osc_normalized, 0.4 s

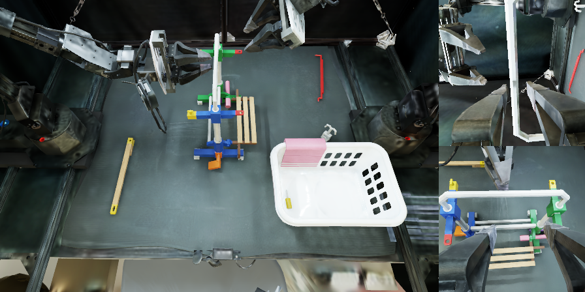R 64 -54 313, 7 77 -63, 100 -3 7, 47. L 52 37 260, -2 -100 0, 0 0 -100, 18. Camera -399 -5 674, 50 2 -87, 1 -100 -2

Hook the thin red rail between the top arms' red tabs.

[0.166, -0.098, -0.164, -0.155, -0.202, 0.105, -0.51, -0.029, 0.119, 0.018, 0.057, 0.202, 0.001, 0.28]
